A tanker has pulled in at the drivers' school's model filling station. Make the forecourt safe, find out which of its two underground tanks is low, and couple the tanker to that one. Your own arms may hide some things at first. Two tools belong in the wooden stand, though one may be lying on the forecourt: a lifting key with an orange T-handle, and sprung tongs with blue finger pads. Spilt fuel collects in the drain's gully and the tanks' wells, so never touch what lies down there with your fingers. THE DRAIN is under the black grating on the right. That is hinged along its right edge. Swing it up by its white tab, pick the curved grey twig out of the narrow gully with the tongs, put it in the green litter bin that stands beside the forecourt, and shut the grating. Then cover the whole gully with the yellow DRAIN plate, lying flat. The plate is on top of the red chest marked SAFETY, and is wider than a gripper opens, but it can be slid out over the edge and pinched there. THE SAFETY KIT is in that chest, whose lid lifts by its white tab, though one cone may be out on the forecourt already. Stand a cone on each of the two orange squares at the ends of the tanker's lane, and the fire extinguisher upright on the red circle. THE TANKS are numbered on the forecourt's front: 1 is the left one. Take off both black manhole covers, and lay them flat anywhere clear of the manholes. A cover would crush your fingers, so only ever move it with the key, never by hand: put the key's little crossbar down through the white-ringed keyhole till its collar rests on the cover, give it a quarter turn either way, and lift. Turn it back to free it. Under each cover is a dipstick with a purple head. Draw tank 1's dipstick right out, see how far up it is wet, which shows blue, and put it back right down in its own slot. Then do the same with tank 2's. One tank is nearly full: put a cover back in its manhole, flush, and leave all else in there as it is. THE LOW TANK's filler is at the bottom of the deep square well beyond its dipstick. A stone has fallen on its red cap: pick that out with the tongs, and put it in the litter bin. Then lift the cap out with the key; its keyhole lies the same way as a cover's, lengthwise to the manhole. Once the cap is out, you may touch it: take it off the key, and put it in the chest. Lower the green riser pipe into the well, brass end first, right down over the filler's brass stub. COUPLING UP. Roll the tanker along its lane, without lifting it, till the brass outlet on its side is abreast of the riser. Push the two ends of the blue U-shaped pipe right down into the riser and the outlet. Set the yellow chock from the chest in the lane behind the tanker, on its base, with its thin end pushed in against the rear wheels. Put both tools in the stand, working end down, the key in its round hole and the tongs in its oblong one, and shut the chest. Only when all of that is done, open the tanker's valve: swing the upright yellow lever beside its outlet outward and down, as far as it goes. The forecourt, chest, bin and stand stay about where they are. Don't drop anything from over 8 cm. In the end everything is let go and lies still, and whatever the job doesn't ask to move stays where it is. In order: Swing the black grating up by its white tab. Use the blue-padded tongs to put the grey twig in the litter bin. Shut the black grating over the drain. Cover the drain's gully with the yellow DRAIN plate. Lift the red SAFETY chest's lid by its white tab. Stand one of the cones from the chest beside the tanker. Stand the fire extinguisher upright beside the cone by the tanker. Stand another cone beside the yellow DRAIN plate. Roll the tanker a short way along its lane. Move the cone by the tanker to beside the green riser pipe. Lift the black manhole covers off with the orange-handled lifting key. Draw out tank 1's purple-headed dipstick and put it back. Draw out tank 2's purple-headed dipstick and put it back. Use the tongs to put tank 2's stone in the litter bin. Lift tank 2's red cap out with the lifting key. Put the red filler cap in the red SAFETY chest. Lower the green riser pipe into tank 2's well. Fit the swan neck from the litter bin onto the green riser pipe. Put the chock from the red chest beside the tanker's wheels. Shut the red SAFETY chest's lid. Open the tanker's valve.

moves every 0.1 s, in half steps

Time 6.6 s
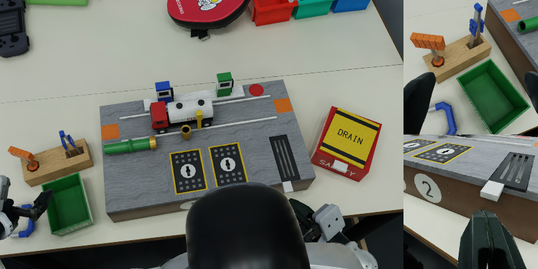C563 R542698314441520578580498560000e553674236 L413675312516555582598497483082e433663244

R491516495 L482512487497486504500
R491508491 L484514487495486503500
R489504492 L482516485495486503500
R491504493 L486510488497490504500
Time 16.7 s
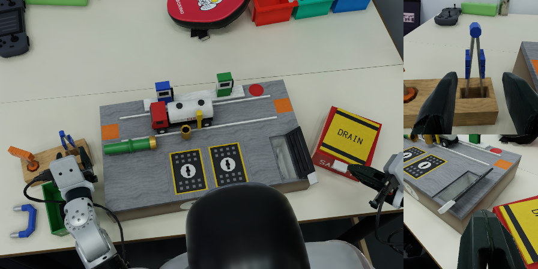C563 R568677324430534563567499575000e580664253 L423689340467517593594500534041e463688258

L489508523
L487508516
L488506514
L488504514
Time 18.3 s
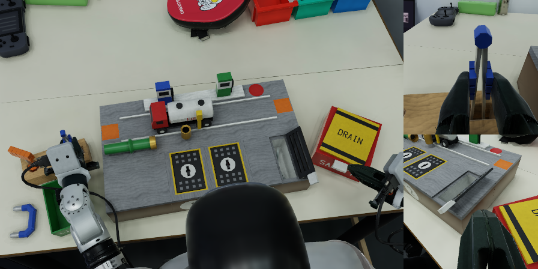C563 R568677324430534563567499575000e580664253 L420691347468518593595500532017e459687265

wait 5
L500478500
L500456500
L500438500
L502436500
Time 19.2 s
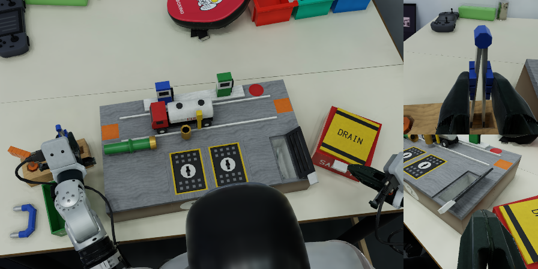C563 R568677324430534563567499575000e580664253 L420683347469518593595500532017e458686266

L502460500
L502484498
L500466498
L500434500
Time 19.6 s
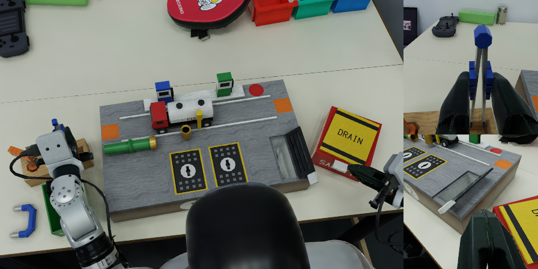C563 R568677324430534563567499575000e580664253 L420676347469518593595500532017e455685268

L500412500
L501414496
L501450496
L501484496
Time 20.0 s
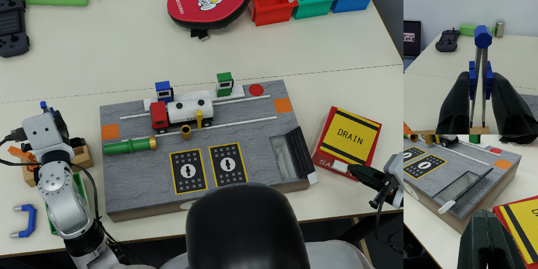C563 R568677324430534563567499575000e580664253 L420663347469517593595500532017e451681275

L498506498
hold
hold
L503498505e502500502
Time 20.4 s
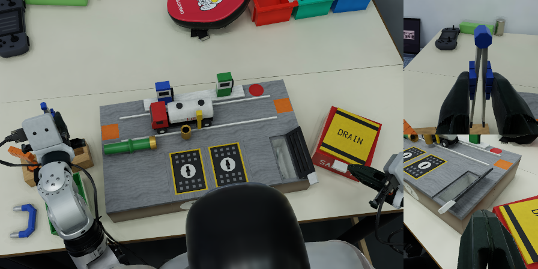C563 R568677324430534563567499575000e580664253 L420663346469518593595500532017e451681275

L518496517502504500500e503498508
L539490534506510499500e508498515
L567482552510516498500e513496524
L591474566513522494500e517494533
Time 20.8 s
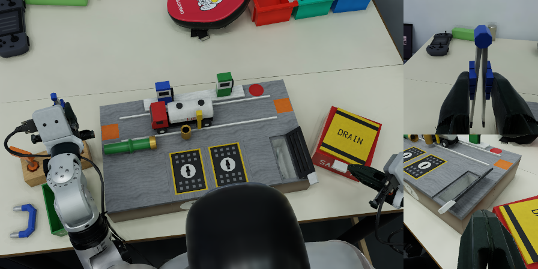C563 R568677324430534563567499575000e580664253 L427660352474514595596498527017e452680278

L616468574515526492500e523492538
L639462575518530490500e528490543
L659456572518532488500e532486545
L679452563518536488500e535482548
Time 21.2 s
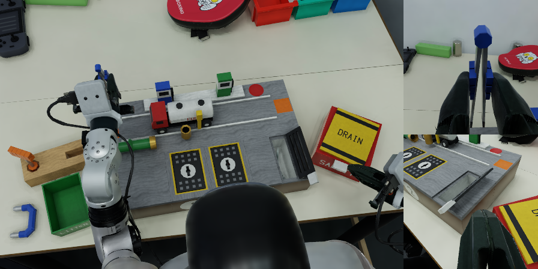C563 R568677324430534563567499575000e580664253 L450653365491504599599491510017e457678286

L693450549516536486500e537478548
L702452532512536486500e541474549
L708456515506536487500e543468549
L707468496502536488500e546466545
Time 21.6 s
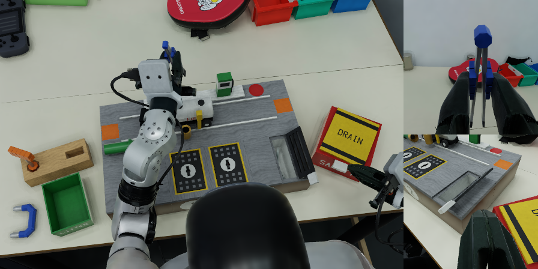C563 R568677324430534563567499575000e580664253 L485643370511496599598483488017e463673294

L701482479495532493500e549464540
L689496465490528497500e549464536
L673508453488524502500e548462531
L652522446485518508500e545462525
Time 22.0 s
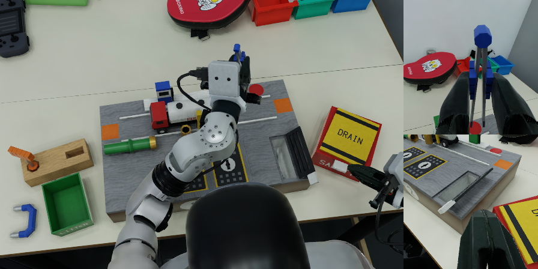C563 R568677324430534563567499575000e580664253 L516641363527499596595482473017e471667300

L628534442484512514500e543464521
L605544443485506518500e542466516
L579548447487502520500e537470511
L557544454489498521500e533472509
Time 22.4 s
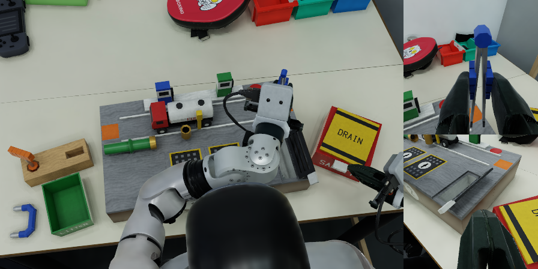C563 R568677324430534563567499575000e580664253 L534648353531510595595491470017e478661303

L542540462491496521500e531476507
L529534470493494517500e526480504
L515524478496492514500e520484501
L508512487497494508500e514490500
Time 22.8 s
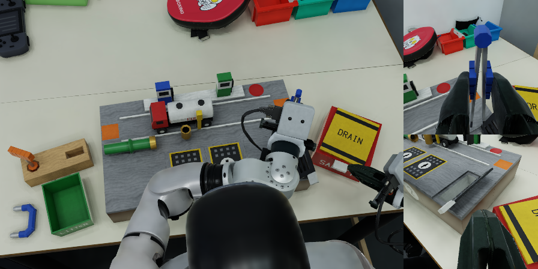C563 R568677324430534563567499575000e580664253 L539654348528517595596501472017e481657304

L505502497e508494499
L502496502
L502492502
L502492502
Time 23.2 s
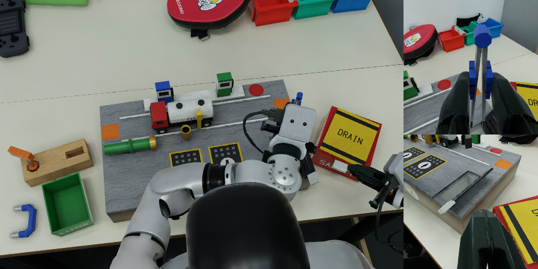C563 R568677324430534563567499575000e580664253 L539655347527518595596502472017e482657304

L502492502
L501492504
L499492504
L500494502
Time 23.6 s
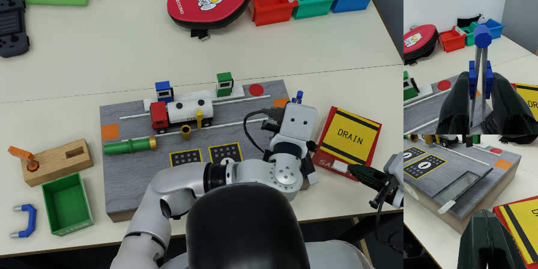C563 R568677324430534563567499575000e580664253 L539654348526518595596501473017e482657304

L500496500
hold
L500524500
L500546500
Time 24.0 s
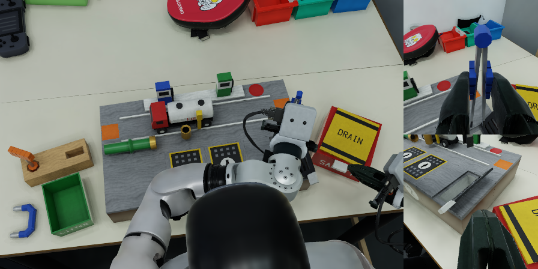C563 R568677324430534563567499575000e580664253 L539656348526517595596500473017e482658304

L500558498
L500536500
L500530500
L500530500
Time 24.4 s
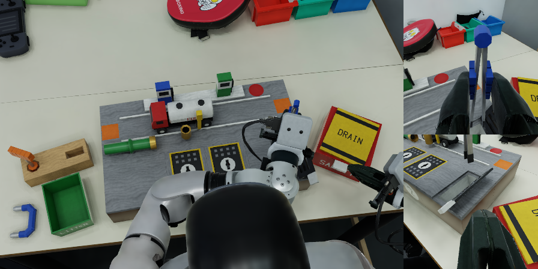C563 R568677324430534563567499575000e580664253 L539662348526517595596500473017e482661302

L498534500
L500528500
L500524500
L500524500e500520488
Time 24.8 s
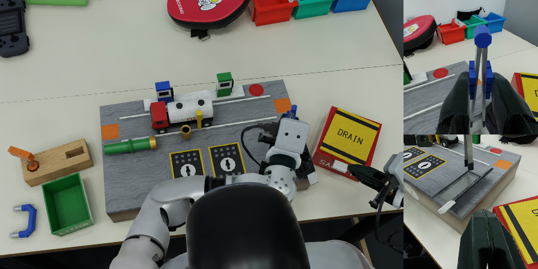C563 R568677324430534563567499575000e580664253 L539667348526517595596500474017e481664301

L500522498e500522488
L500522498
L500512500
L502510498
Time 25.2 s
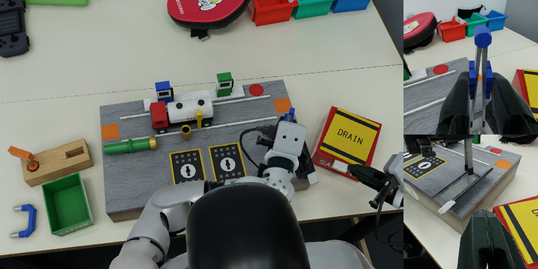C563 R568677324430534563567499575000e580664253 L539669348526517595597501474017e481666300

L503506496
L503506496
L503506494
L503506494
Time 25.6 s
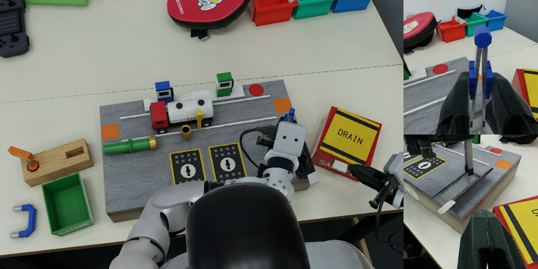C563 R568677324430534563567499575000e580664253 L539670348526517595597501474017e481666300

L503504496
L503502496
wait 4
L502502498500508498500
L506504499500516498500
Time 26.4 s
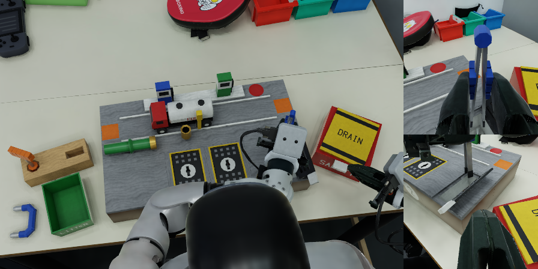C563 R568677324430534563567499575000e580664253 L540670347529517594596501471017e481667299

L504508499500512500500
L502510498500506500500
L500514500
L500514502
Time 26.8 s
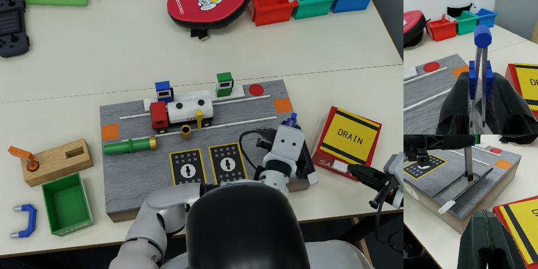C563 R568677324430534563567499575000e580664253 L540672347533517593594500466017e479667299

L497520506
L497526504
L497528504
L498528502
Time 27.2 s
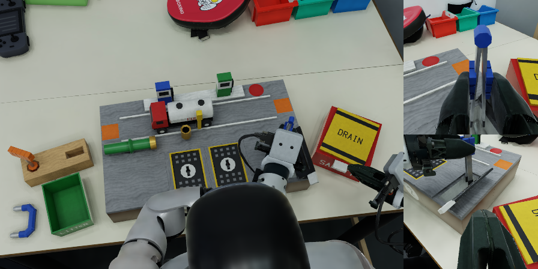C563 R568677324430534563567499575000e580664253 L540676347533517593594500467017e479669298

L500528502
L500528502
L500520502
L498516502
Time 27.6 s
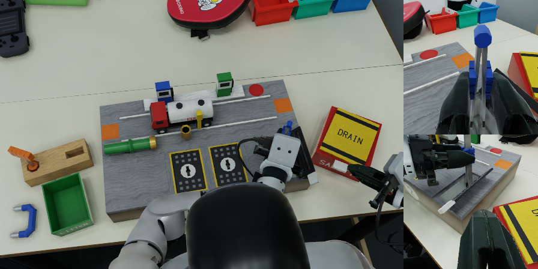C563 R568677324430534563567499575000e580664253 L540680347532517593594500467017e479671297

L500514502
L500518502
L500514502
L500514502
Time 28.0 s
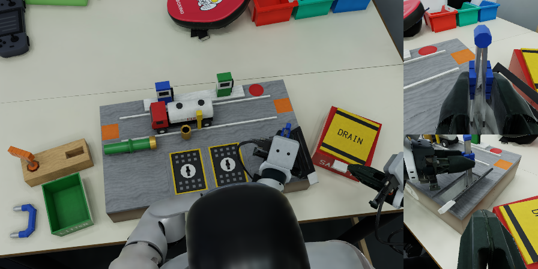C563 R568677324430534563567499575000e580664253 L540683347532517593594500467017e479672296

L500514500
L500512500
L500506502
hold
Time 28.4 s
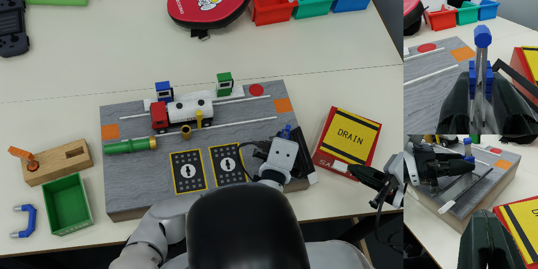C563 R568677324430534563567499575000e580664253 L540684347532517593594500467017e479672295

hold
L500502500500500500490
L500502500500500500490
L498502500500500500492
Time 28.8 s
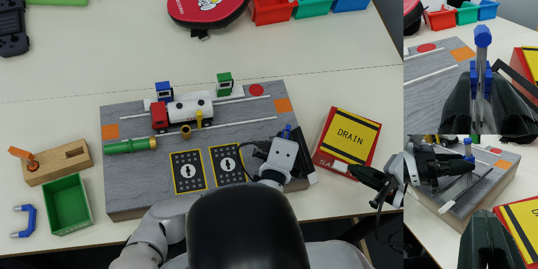C563 R568677324430534563567499575000e580664253 L540684347533517593594500467015e479672295

L498502500500500500492
L498502500500500500492
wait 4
L500482500
L500464500
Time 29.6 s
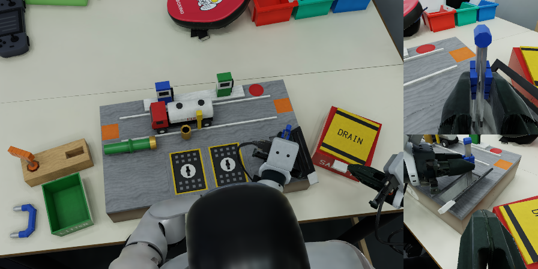C563 R568677324430534563567499575000e580664253 L540683347534516593594501466015e479672296

L498452502
L498450502
L498448502
L498448502
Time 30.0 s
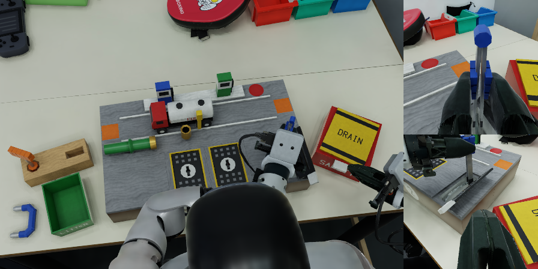C563 R568677324430534563567499575000e580664253 L541674347534516593594501466015e479669298

L496466501
L496484501
L472476500502496500490
L448460498508496501490
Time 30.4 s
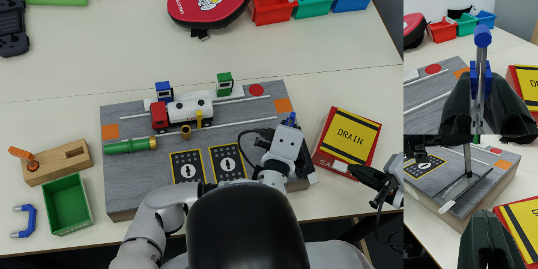C563 R568677324430534563567499575000e580664253 L538670347533515593594501466015e477667300

L428456493510496501490
L425464491508496501490
L429468489506498499490
L429472487507500497490
